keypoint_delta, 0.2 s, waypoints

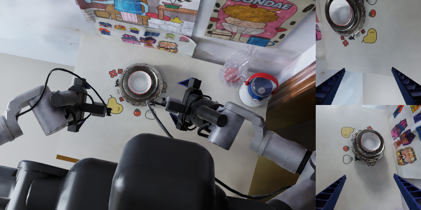R 58 1272 225, -52 76 38, 27 -28 92, 102. L -235 1274 208, 24 95 19, -15 23 -96, 103. Camera 1435, 0 99 16, 100 0 0

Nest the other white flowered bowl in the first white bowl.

done
